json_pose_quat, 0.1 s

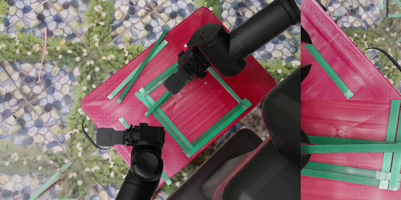R 351 -128 49, 11 0 -99, 99 7 11, 14. L 277 143 60, 7 2 -100, 69 -73 3, 31. Camera 158 220 1230, 17 -16 -97, -68 -73 0
{"right": {"position": [0.351, -0.128, 0.049], "rotation": [0.040, 0.681, 0.730, 0.039], "gripper": 0.014}, "left": {"position": [0.277, 0.143, 0.060], "rotation": [0.005, 0.928, 0.370, 0.034], "gripper": 0.031}}

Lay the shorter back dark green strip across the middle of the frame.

{"right": {"position": [0.315, -0.136, 0.042], "rotation": [0.037, 0.700, 0.712, 0.038], "gripper": 0.007}, "left": {"position": [0.277, 0.143, 0.059], "gripper": 0.032}}
